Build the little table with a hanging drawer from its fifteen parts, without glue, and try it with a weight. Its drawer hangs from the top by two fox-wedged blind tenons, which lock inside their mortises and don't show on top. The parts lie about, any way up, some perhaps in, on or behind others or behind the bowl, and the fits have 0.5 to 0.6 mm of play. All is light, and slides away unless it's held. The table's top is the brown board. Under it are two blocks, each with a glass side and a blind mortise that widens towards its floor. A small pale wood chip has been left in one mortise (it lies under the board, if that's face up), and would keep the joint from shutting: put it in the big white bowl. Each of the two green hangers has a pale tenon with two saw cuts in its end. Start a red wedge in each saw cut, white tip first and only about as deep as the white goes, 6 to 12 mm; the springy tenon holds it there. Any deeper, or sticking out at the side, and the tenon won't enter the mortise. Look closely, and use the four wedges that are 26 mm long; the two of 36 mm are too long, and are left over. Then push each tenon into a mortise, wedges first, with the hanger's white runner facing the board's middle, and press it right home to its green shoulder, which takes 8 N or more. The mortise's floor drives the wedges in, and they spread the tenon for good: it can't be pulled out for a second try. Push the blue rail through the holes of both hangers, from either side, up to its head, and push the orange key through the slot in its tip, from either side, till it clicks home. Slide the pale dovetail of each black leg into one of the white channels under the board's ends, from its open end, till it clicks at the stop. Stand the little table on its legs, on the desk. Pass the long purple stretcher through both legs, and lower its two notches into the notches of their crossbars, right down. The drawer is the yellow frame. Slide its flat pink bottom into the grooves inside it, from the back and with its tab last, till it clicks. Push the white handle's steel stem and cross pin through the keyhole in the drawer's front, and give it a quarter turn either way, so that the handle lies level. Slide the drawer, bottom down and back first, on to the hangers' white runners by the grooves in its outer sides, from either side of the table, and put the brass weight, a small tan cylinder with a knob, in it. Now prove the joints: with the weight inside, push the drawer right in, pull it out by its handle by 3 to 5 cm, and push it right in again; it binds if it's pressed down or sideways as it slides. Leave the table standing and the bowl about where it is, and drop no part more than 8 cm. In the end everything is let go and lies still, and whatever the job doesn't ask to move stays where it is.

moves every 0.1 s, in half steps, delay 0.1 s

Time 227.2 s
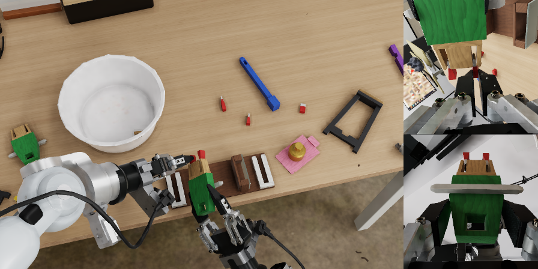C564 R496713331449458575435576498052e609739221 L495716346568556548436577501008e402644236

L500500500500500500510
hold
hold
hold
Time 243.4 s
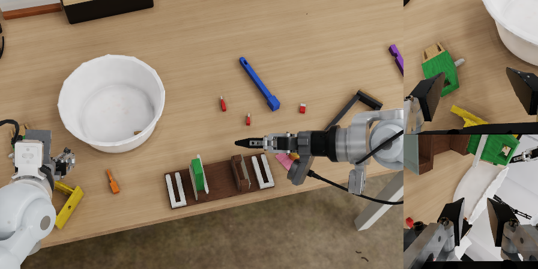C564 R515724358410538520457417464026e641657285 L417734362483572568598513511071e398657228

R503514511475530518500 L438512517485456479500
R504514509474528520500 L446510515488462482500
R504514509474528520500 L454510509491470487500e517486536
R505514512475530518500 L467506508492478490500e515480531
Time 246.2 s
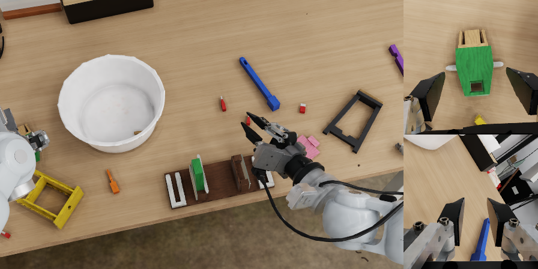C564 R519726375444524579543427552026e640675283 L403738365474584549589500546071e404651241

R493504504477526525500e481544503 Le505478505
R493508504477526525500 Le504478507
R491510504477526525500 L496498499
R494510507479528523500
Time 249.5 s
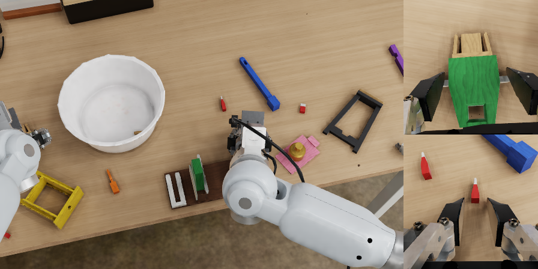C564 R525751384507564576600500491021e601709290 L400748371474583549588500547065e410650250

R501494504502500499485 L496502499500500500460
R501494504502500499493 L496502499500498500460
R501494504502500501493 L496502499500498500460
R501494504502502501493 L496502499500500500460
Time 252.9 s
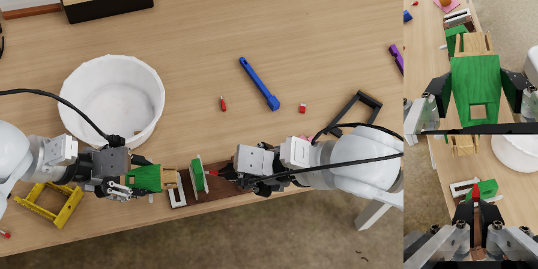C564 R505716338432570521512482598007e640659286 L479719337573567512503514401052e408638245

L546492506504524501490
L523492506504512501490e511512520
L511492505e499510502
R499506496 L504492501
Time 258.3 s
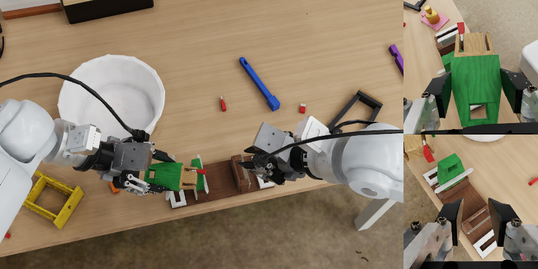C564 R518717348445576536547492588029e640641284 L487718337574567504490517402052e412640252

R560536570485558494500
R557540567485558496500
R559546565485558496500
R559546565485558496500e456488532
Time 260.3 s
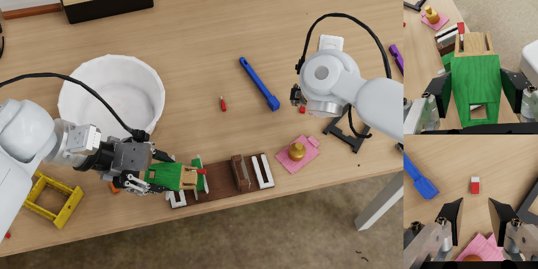C564 R556739389507592537598500481029e615648302 L487718337574567504490517402052e412640252

R502524509500502500500
R504548518501504498500
R508556519e487552509
R508548517e495558505
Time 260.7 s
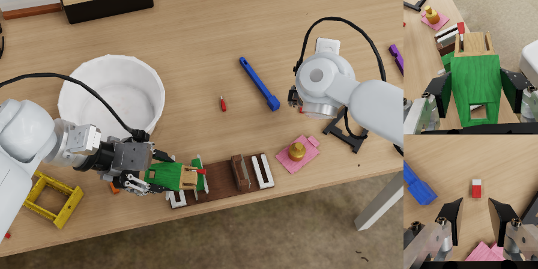C564 R556745391508592538598499480029e614650303 L487718337574567504490517402052e412640252

R504534509
R500520506
R498508506
hold
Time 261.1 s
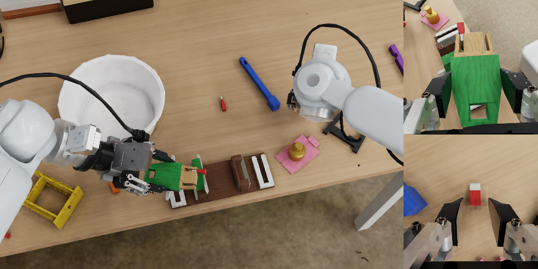C564 R557751393509592537598499479029e613657304 L487718337574567504490517402052e412640252

hold
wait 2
R500500500500500500494
R500502500500500500494
R500500500500500500472
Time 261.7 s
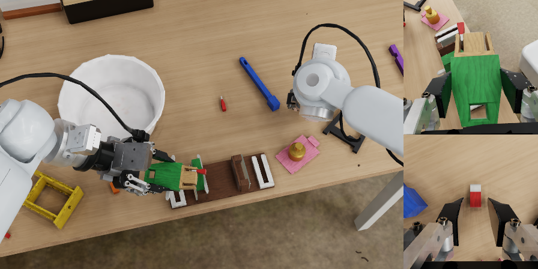C564 R557751393509592537598499479026e613658304 L487718337574567504490517402052e412640252

R500500500500500500475
R500500500500500500487e502510499
R500500500500500500490
R501502498499502502489
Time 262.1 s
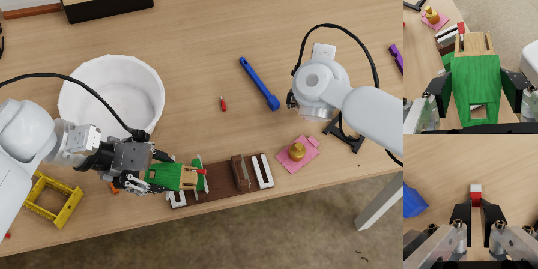C564 R557751393509592537598499479011e613658304 L487718337574567504490517402052e412640252

R504500499500502500489
hold
hold
hold
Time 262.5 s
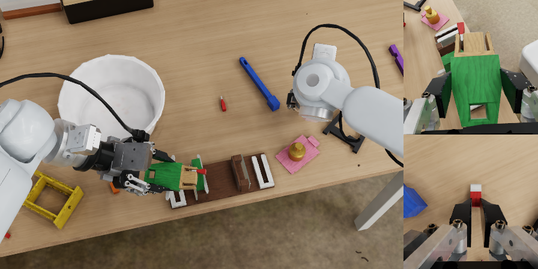C564 R557751393509592537598500479011e613659304 L487718337574567504490517402052e412640252

hold
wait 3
R498472499500498500490 L500496506490490497490
R497442497501496498490 L501494511480480497490
R477426484515480490490 L500492516472472495490
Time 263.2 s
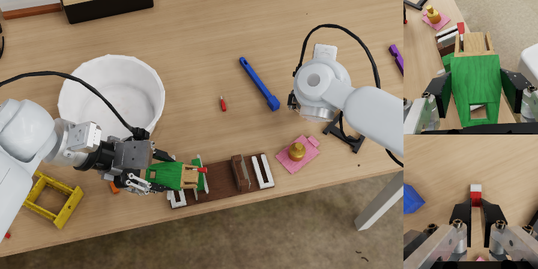C564 R558749392509593536598498479011e614658304 L488718338574567504495512401052e413640252

R459428466526464480490e531478485 L499488520467468493490
R447448441528454474490e528484487 L497490520470472494490
R442454439528450474490 L497492518476476496490
R447458436528450472490 L497496512482480497490
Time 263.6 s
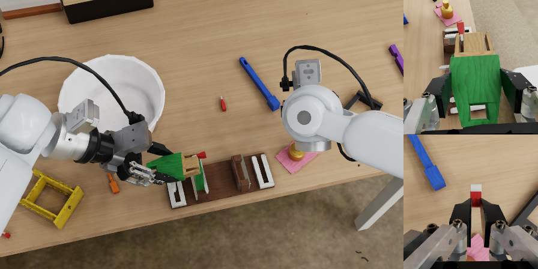C564 R551737386512583555599484502011e619654301 L488715341576564505516490402052e414640254

R448456437530452473490 L497496510488486499490
R448458437528452472490 L498498506494492498490
R450460437529452470490 L499498504
R453462442529454470490 L497498503
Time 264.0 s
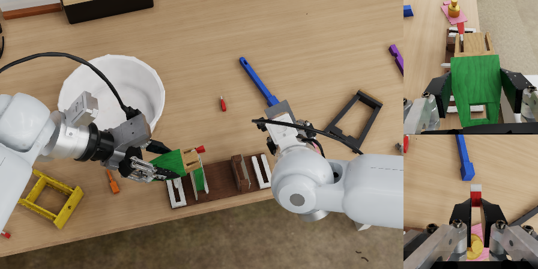C564 R541729374505567574587460529011e621651300 L488715343576564507523482404052e414640254

R453466442528454472490
R452466448528452472490
R451470450527454470490e487460501
R455472457529454470490e481454503
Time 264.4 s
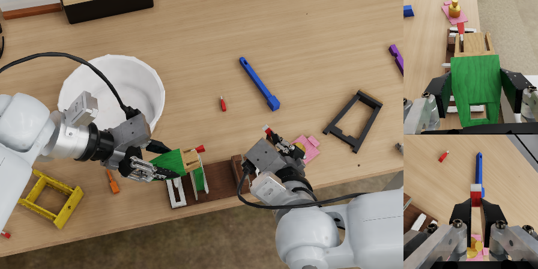C564 R531722363490549586563436544011e621647300 L488715343577564507524482404052e414640254

R450474462530452471490
R457480466529456470490
R454480469529456468490
R456480472529456468490e463432500
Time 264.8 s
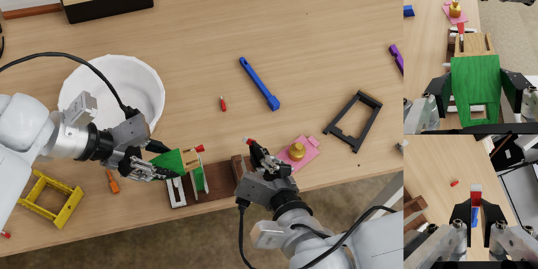C564 R521717355469534589532416544011e617639300 L488715343577564507524482405052e414640254

R458482472529456470490e453420498
R459478477529456470490
R462480478529458470490
R469480484528464474490
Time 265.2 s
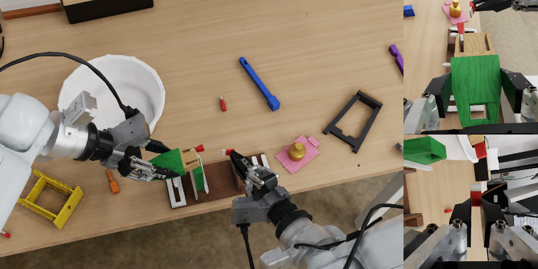C564 R510714348446525580500405530011e609627300 L488715343577564507524482405052e414640254

R474484489522470479490e449438489
R481484495517478484490e451446489
R486484498516484486490
R493488504510492492490
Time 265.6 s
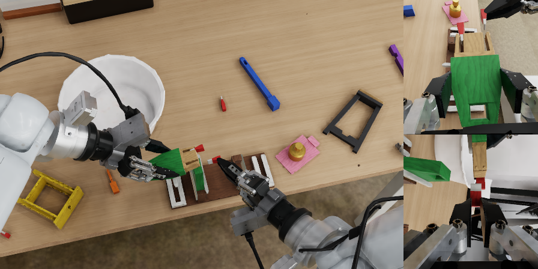C564 R504712344433523571482403515011e601617298 L488715343577564507524482405052e414640254

R498492508
R500492508
R500492506
R500492506
R498490506
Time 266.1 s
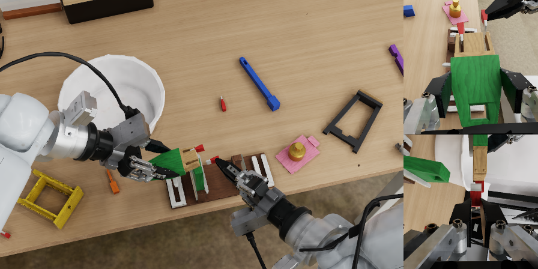C564 R504712344432523570480403513011e599616298 L488715343577564507524482405052e414640254

R499494504
R499496502
hold
hold
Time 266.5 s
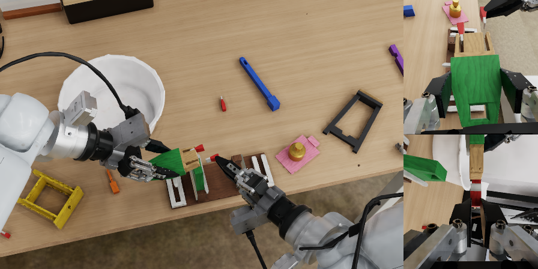C564 R504711345432523570480403512011e599615298 L488715343577564507524482405052e414640254

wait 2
R492502500498500499490
R482504499496498499490
R484502500
R491500502
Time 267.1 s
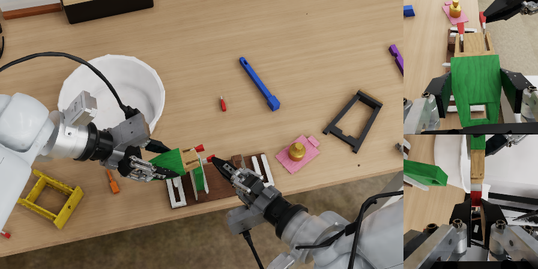C564 R502711344432524569479403513011e598615298 L488715343577564507524482405052e414640254

R496500501e479492501
R495502497e475490500
R496500499
R496502499
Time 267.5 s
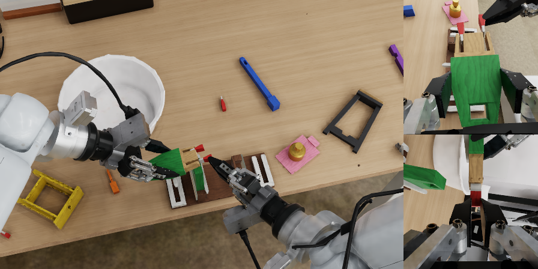C564 R501711344432524569479403513011e594614298 L488715343577564507524482405052e414640254

R494502498
R490502497
R490504497
R491506496
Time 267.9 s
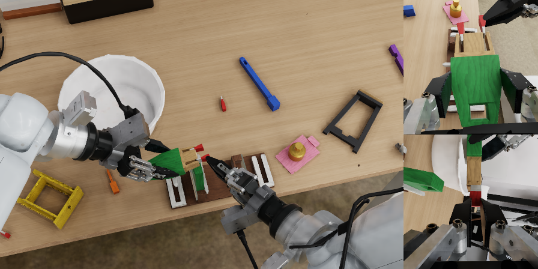C564 R499711344432524569479403513011e593614298 L488715343577564507524482405052e414640254

R495508497e487502503
R497508495e489500503 L503500497
R499508496 L503500497
R501506498
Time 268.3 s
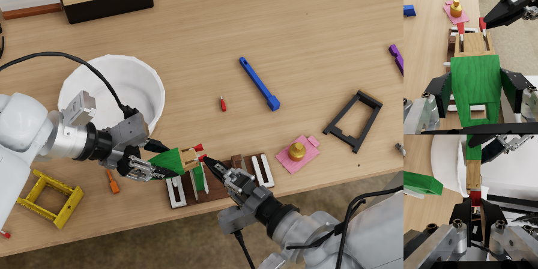C564 R498711344432523569479403513011e592614298 L487715343576564508524482405052e414640254

R501506498
R501506498
R501506498
R501504498
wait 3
R501506498
R499508498
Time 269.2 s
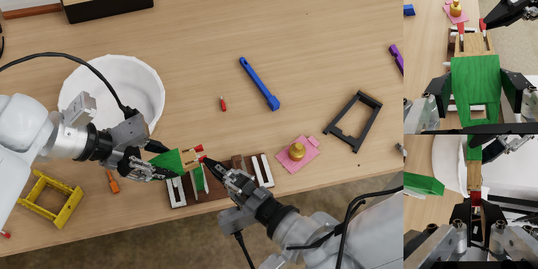C564 R498712344432524569480403513011e592614299 L488715343576564507524482405052e414640254

R500506500
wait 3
R499496502
R501494502
R501494502
R501494502
R501494504
R501494504
R501494502
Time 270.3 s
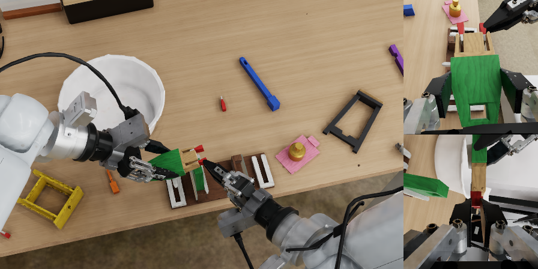C564 R498713343432524569479403514011e591615299 L488715343576564507524482405052e414640254

R501494502
hold
hold
hold
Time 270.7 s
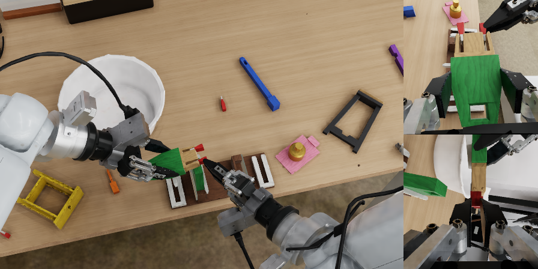C564 R498712344432524569479403513011e591614299 L488714343577564507524482405052e414640254

R500498500500500500514
R500498500500500500513
R500498500500500500510
L499504504
L499504504
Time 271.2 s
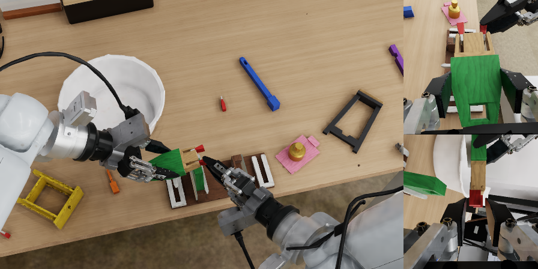C564 R499712344432524569479403513022e592614299 L488714343577564507523482404052e414640254

L498504501
L498502501
R520494489
R543488478
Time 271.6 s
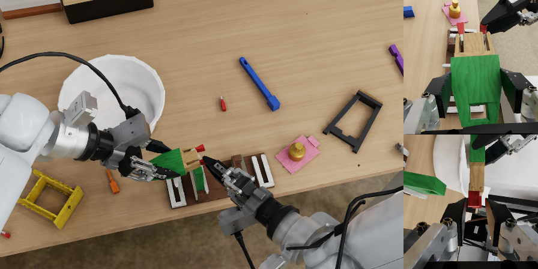C564 R499712344432524569479403513023e592613298 L488714343577564507524482404052e414640254

R548488475
R539490477
R520496487
R505500495
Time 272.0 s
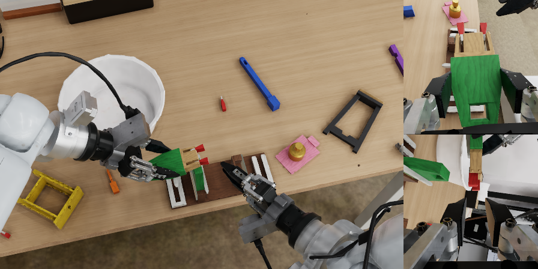C564 R507709340432524569479403513023e597610295 L488715343577564507524482405052e414640254

hold
hold
R484502504502500501507
R470506511502500501507
R462514513500500500505
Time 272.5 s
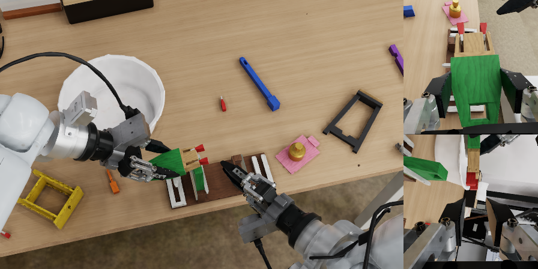C564 R506709340432523570479403512026e597611296 L488715343577564507524482405052e414640254

R463516515
R471514509
R482512506500500500500
R489514503
